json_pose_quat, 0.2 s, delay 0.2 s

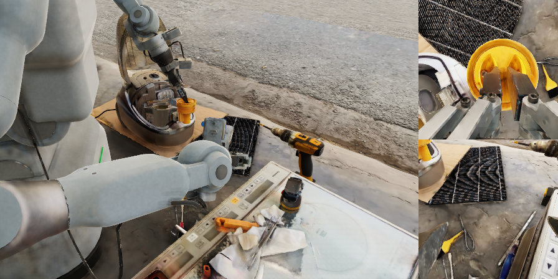R 382 -106 277, 31 77 -56, 92 -38 -1, 100. L 319 246 257, 41 -17 -90, -8 -98 15, 9. Camera 219 -792 828, 14 80 -58, 99 -17 1
{"right": {"position": [0.382, -0.106, 0.277], "rotation": [0.264, -0.735, -0.489, -0.389], "gripper": 0.100}, "left": {"position": [0.319, 0.246, 0.257], "rotation": [0.084, 0.973, -0.023, 0.212], "gripper": 0.009}}

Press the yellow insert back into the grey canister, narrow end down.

{"right": {"rotation": [0.263, -0.736, -0.489, -0.388], "gripper": 0.101}, "left": {"position": [0.300, 0.284, 0.281], "rotation": [0.082, 0.972, 0.054, 0.215], "gripper": 0.000}}
